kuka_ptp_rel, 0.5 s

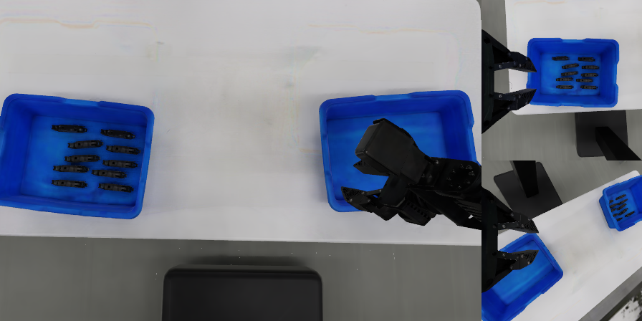R joints -110 -68 103 -129 -96 67 0, 361 -185 217, 17 29 -94, 87 -50 0, 40. L joints 102 95 95 -97 4 6 -78, 398 470 172, 0 -9 -100, -100 7 0, 39. Camera 300 8 851, 14 0 -99, 2 -100 0

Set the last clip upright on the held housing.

END
